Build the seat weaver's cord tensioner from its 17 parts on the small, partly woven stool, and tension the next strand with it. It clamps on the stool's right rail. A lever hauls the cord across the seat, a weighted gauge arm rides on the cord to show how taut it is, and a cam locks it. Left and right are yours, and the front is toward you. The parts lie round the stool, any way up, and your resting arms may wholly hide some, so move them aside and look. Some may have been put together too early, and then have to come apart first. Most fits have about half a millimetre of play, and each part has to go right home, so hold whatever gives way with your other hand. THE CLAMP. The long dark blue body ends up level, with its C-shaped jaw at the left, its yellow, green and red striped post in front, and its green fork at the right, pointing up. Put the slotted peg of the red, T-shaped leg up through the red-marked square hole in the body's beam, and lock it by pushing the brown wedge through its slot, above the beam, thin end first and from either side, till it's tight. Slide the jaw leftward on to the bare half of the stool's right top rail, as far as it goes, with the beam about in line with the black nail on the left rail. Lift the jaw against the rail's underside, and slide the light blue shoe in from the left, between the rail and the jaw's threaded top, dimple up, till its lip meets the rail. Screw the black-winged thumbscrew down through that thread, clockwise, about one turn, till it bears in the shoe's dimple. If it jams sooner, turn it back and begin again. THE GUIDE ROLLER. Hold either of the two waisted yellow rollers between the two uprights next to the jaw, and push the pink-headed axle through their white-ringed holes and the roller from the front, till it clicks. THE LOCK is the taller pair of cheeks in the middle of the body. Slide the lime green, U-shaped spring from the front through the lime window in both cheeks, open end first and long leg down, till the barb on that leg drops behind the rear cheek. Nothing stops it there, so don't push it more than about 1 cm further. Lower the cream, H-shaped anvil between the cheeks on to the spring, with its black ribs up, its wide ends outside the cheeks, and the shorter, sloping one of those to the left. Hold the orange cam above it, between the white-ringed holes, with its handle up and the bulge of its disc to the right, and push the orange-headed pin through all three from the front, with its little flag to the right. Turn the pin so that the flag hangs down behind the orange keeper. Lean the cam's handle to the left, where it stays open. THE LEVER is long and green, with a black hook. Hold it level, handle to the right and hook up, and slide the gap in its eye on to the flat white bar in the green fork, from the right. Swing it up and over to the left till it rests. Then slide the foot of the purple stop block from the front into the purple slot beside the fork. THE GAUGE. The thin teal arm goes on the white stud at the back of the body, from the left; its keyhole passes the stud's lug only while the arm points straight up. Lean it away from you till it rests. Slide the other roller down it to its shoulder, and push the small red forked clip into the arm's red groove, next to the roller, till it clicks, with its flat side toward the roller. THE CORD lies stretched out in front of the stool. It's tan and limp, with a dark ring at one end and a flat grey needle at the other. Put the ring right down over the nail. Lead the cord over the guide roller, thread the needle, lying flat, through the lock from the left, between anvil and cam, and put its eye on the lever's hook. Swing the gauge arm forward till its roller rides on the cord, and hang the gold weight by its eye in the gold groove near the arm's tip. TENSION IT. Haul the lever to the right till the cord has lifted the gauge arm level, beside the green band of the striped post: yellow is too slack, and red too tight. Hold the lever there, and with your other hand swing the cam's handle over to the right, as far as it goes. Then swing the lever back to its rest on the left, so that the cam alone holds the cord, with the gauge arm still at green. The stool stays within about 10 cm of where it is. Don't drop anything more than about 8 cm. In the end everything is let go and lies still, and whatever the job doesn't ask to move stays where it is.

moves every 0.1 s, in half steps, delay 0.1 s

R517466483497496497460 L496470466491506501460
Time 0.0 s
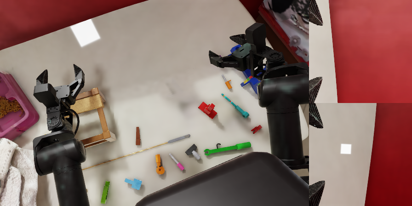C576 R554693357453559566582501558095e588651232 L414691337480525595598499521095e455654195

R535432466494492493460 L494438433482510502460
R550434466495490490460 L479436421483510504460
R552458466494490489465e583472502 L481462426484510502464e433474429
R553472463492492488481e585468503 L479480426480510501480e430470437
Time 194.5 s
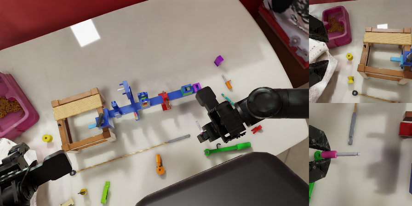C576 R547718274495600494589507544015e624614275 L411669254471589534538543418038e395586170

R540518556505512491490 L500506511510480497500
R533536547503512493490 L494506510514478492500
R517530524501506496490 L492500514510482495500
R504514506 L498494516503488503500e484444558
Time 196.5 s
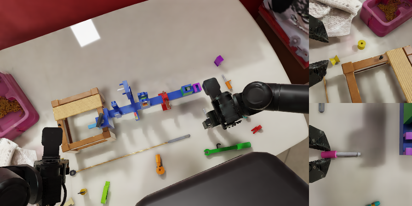C576 R556734287501600498594499535015e620618275 L413699249462591517592538507038e391582199

L501548492507464492500
L499548491507462492500
L500552489507462492500
L499552491507466494500
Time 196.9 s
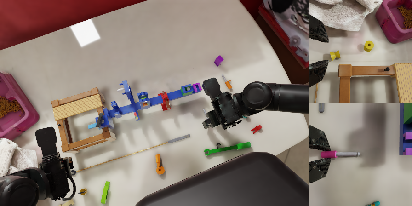C576 R556734287501600498594499535015e620618275 L413708248463592512589532534038e391586202

L499534491501480496500
L497528497501488496500
L494528504503490497500
L492528499503490499500
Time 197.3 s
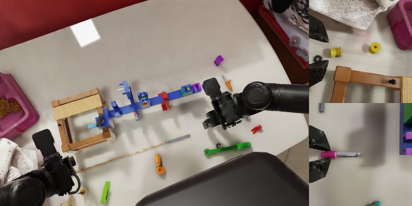C576 R556734287501600498594499535015e620618275 L413716247464593509583528548038e392591205

L496522500503492499500
L496518500501494498500
L497516503501494498500
L494514504502494501500
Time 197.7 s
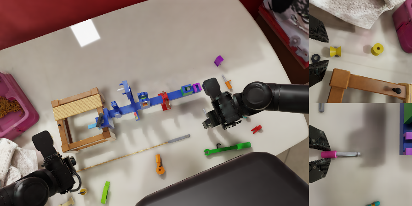C576 R556734287501600498594499535015e620618275 L412720247465593508581526552038e393593207

L497514503502494501500
L497516501
L497510503
L497504501
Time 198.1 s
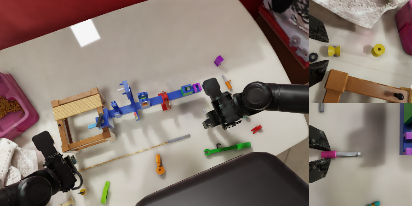C576 R556734287501600498594499535015e620618275 L412723247464593508580526554038e394594208

hold
L499500504
L498498506
L499498504
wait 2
R500500500500500500515
R500500500500500500515
R500500500500500500513
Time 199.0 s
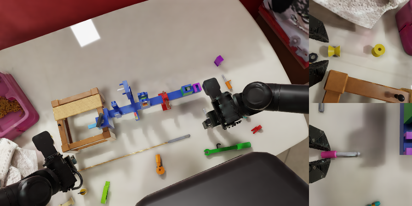C576 R556734287501600498594499535023e620618275 L411723247464593508580526554038e394595208

R499498502500500500506
hold
hold
hold
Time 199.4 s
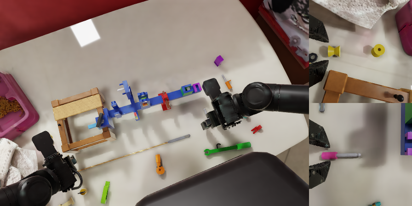C576 R556734287501600498594499535029e620618275 L411723247464593508580526554038e394595208

hold
R499478502
R499458504
R498440506
R500430506
R500456506
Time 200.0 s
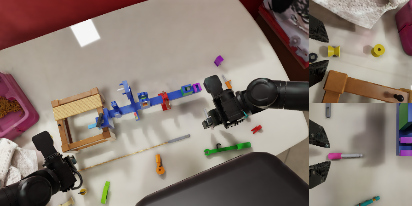C576 R555724286502600497594499535029e623614276 L411723247464593508580526554038e394595208

R502484507
hold
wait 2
L493520502
L487540501
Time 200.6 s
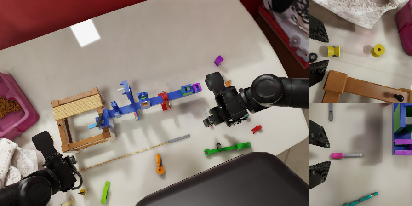C576 R555722287501600498594499535029e624612276 L411723247464593508580526554038e394595209

L485544494
L488538493
L491532496
L492528499
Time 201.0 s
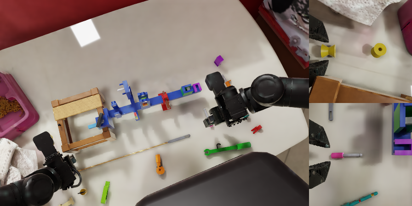C576 R555722287501600498594499535029e624612276 L408731248464593508580526554038e395598212

L497518497
L500508496
L501502496501500498462
L501502496501500498462
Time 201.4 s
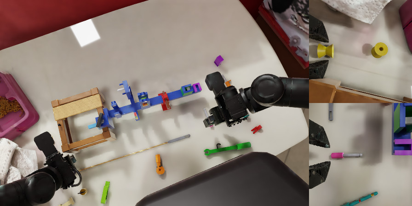C576 R556722287501600498594499535029e624612276 L408733248465593509580525554029e396600213

L500502496498500499471
L501502496498500499479
L501502496500500500479
L501502496500500500479
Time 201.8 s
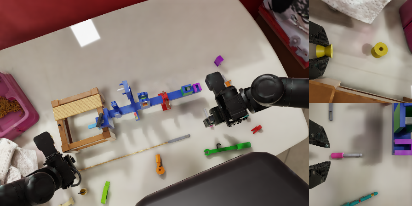C576 R556722287501600498594499535029e624612276 L408733248465593508580526555022e396599212

L501482496
L501462496
L499450504
L499448508
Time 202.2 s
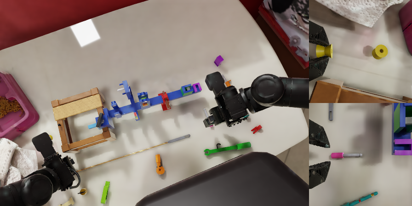C576 R556722287501600498594499535029e624612276 L408729247465593507580526554021e395597210

L498468506
L498486506
hold
hold
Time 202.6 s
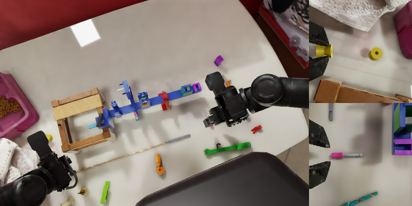C576 R556722287501600498594499535029e625612275 L408724247465593508580526554021e393594207

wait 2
R500490496516500504500
R502478490531500508500
R509490467532498510500
R513506462531498510500
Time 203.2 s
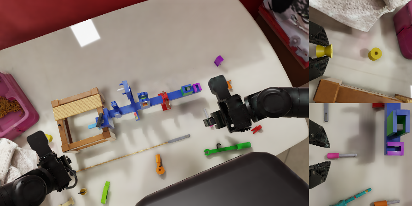C576 R555718289496598519594497534029e629610271 L408724247465593508580526554021e393594207

R514516458529500507500
R511518461531500508500
R508516462515500506500
R506520468506500502500
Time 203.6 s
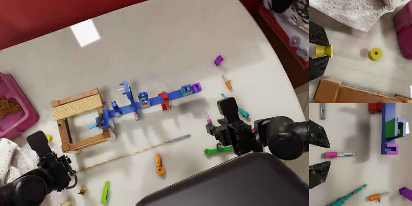C576 R557721283491592538594496534029e633611264 L408724247465593508580526554021e393594207

R500516496510500502500
R501520492509500504500
R501518492509500504500
R504520491510500502500
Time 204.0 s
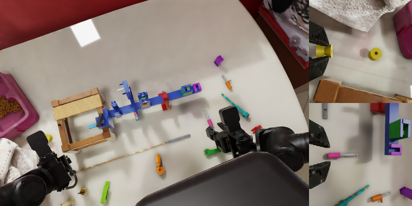C576 R557723284489588545594495533029e633614261 L408724247465593508580526554021e393594207

R501518492510500502500
R501512492
R499506491
hold
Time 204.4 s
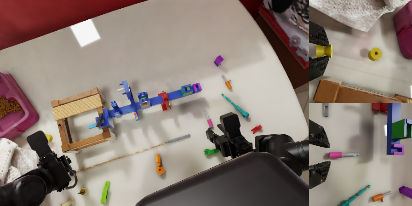C576 R557726283488586549594494533029e632616259 L408724247465593508580526554021e393594207

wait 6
R501518509
R502538516499498502500
R499538519
R499530519
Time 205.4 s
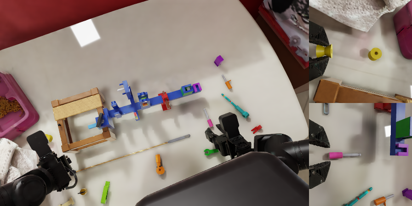C576 R557731284487587548594495534029e630618259 L408724247465593508580526554021e393594207

R493524519
R495522518
R496512511
R498504506
